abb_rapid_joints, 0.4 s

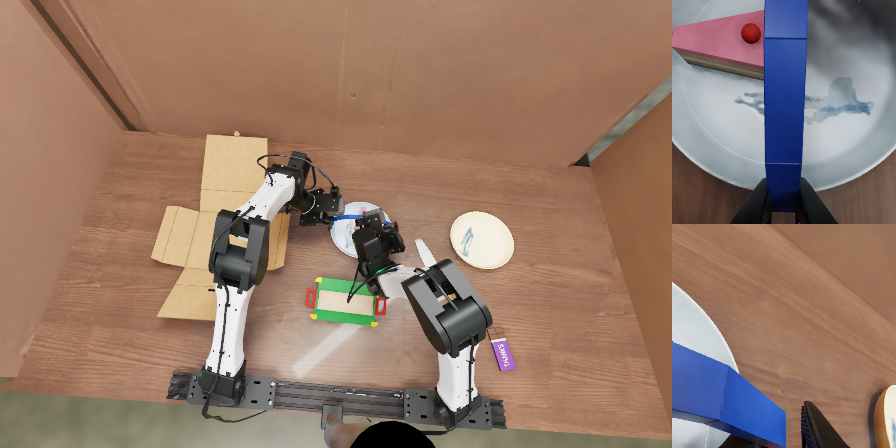R joints 33 121 52 30 49 -14, 450 -118 65, 86 -37 -36, -5 -75 66, 17. L joints -11 138 110 -55 37 79, 457 61 55, -3 -63 -78, -100 4 1, 12. Camera 17 28 932, 44 2 -90, 8 -100 2
T_ROB_R: MoveAbsJ [32.6,120.5,52.4,29.8,49.2,-13.7], vmax, fine, tool0;
T_ROB_R: g_MoveTo 16.7;
T_ROB_L: MoveAbsJ [-10.7,138.4,109.6,-55.3,36.9,79.5], vmax, fine, tool0;
T_ROB_L: g_MoveTo 11.6;

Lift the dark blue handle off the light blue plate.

T_ROB_R: MoveAbsJ [32.1,121.2,51.4,31.1,52.9,-21.2], vmax, fine, tool0;
T_ROB_R: g_MoveTo 11.1;
T_ROB_L: MoveAbsJ [-11.7,137.6,112.1,-59.0,27.2,79.6], vmax, fine, tool0;
T_ROB_L: g_MoveTo 0.0;
